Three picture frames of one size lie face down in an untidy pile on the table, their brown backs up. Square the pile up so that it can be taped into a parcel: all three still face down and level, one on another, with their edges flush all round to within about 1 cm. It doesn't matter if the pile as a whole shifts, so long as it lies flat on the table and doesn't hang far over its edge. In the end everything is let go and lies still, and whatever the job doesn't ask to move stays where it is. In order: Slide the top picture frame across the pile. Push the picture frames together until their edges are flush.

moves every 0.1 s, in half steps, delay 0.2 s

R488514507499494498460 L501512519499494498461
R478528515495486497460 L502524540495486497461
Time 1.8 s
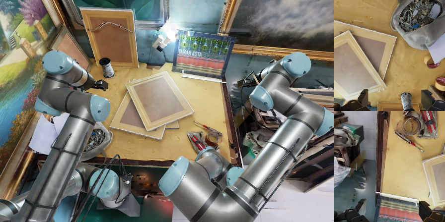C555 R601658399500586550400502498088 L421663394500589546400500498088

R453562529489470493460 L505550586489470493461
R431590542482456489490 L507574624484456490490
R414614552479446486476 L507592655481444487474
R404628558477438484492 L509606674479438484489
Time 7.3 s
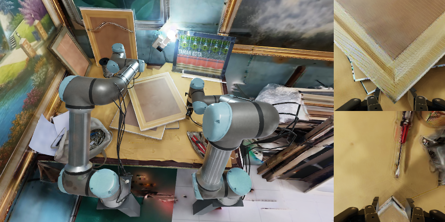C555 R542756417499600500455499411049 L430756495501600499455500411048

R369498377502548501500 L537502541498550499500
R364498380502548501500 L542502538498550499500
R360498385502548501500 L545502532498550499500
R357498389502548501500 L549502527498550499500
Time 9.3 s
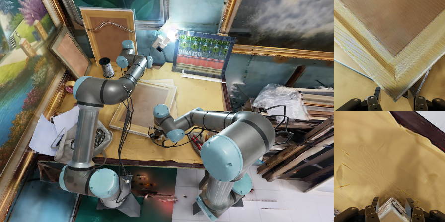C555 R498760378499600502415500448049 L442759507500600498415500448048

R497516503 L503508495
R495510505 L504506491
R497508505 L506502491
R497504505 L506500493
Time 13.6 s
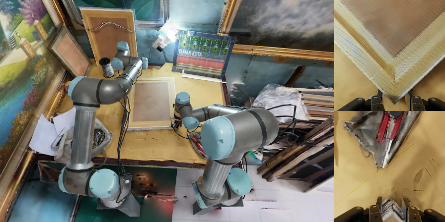C555 R526761399499600500435499424037 L433760504501600499436500424037

R498488501 L499480502
R497490503 L499482502500500500504
R497492505 L501484502501500498506
R496492507 L501486502501500498506
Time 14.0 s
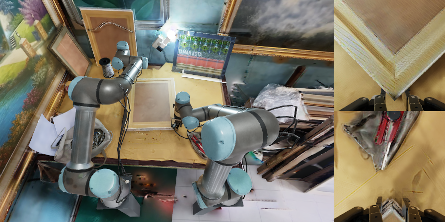C555 R526760398500600498435499424037 L433759504500600499435499424030

R498492508 L501490502501500498506
R498494506 L497492503
R499494504 L497494503
R499494504 L497494503
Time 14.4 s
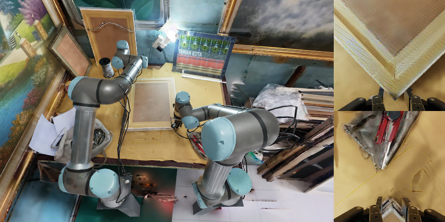C555 R526760398500600499435499424037 L434758504501600499435499424037

R499494504 L498496501
R499496504 L496496501
R499496504 L496496501
R499496504 L496496501
R501498504504500501524 L493504502502500501524
R501502502507498504524 L490510506500498500524
R500510506507498504524 L493520504500498500524
R498520506505500503523 L496530501500498500524
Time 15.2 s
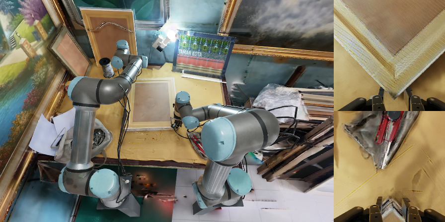C555 R526760399499600500435499424037 L433757504501600499435500424036

R498526506502500501509 L501534498500500500511
R497528505 L503534497
R494522509 L506530491
R493514513 L511522490
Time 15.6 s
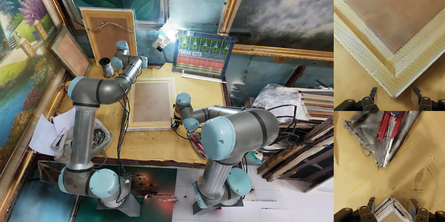C555 R525762400498600502435500424060 L433760505501600499436500424060

R492508516 L511516490
R493502519 L511512490
R495500519 L508506494
R496498522 L507502496
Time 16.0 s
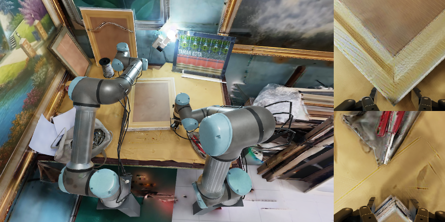C555 R524763401498600502435500424061 L434762504501600499435500424060

R497498518 L505502497
R500498516
R500498515
R500500500 L500500500
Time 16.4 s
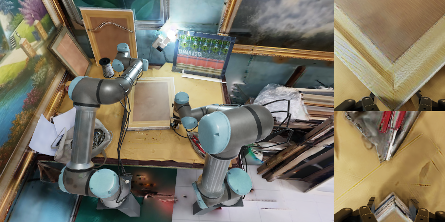C555 R524763403499600501436500424061 L434762503501600499435500424060

hold
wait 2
R501502490
R501502490
R501502490
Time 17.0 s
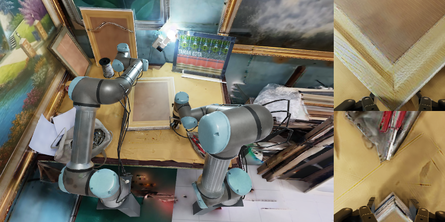C555 R524763403499600501435500424061 L434762503501600499435500424060

R500502492
R502502494
hold
hold
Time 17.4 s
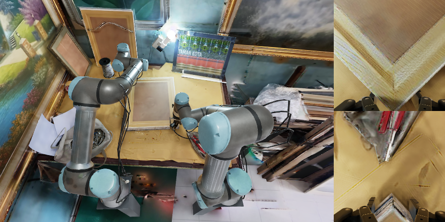C555 R524764402499600502435500424061 L434762503501600499435500424060

hold
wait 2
R502498499498500499518 L498500501500500500518
R505496497498500499518 L495500503500500500518
R505474495498500499518 L495476505500500500518
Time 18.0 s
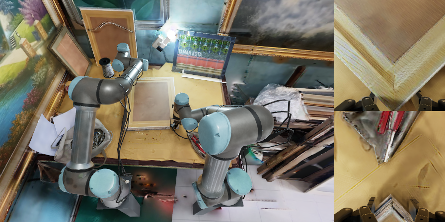C555 R524764402499600502435500424061 L434762503501600499435500424060

R507450496500500500518 L492452506500500500518
R504412493 L492414498500500500505
R503380490 L494380492
R501362482 L494356482
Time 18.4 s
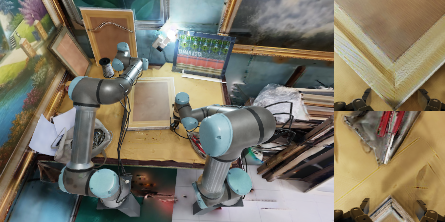C555 R525760401499600501435500424078 L434760504501600499435500424078

R501354473 L495348472
R499372471 L495366470
R499392471 L497386470
R499426479 L497420479
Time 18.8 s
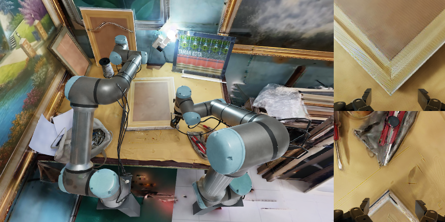C555 R525744399499600501435500424078 L433743502501600499435500424078

R500454485 L500448485
R500474494 L500470492
R499486496 L499482496
R500492500 L501488498
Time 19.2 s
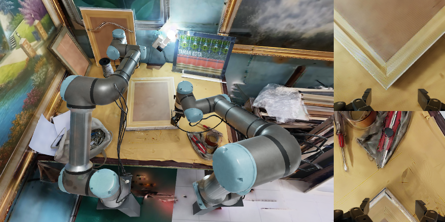C555 R525736396499600501435500424078 L433735499501600499435500424078

R500496500 L501492498
L500494500
L500496500
hold
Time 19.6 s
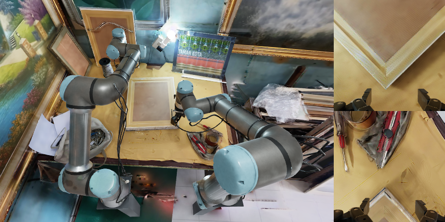C555 R525735396499600501435500424078 L433734499501600499435500424078

hold
hold
hold
hold
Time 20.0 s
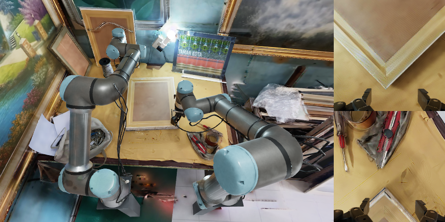C555 R525735396499600501435500424078 L433734499501600499435500424078

hold
hold
hold
hold
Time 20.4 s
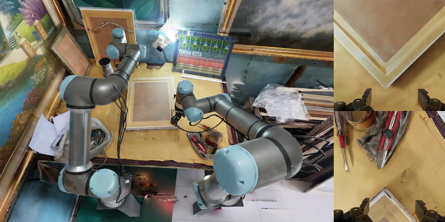C555 R525735396499600501435500424078 L433734499501600499435500424078

hold
hold
hold
hold
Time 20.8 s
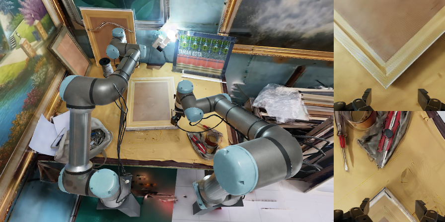C555 R525735396499600501435500424078 L433734499501600499435500424078

done
